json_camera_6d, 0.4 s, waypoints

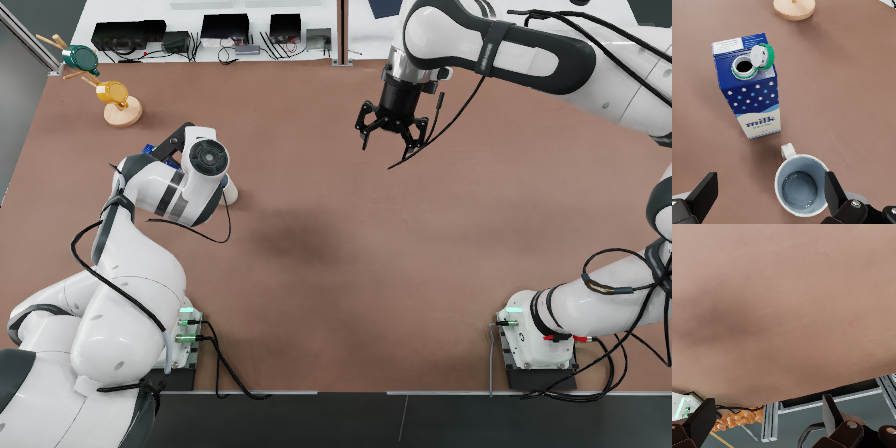R 108 -157 770, -16 75 65, 93 33 -14, 89. L -392 -142 941, -45 -6 89, 63 -73 27, 89. Camera 1035, -2 -36 -93
{"right": {"position": [0.108, -0.157, 0.770], "rotation": [0.318, -0.581, 0.749, 0.934, 0.326, -0.144], "gripper": 0.089}, "left": {"position": [-0.392, -0.142, 0.941], "rotation": [-0.635, -0.680, -0.366, 0.628, -0.731, 0.267], "gripper": 0.089}}

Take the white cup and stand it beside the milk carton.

{"done": true}
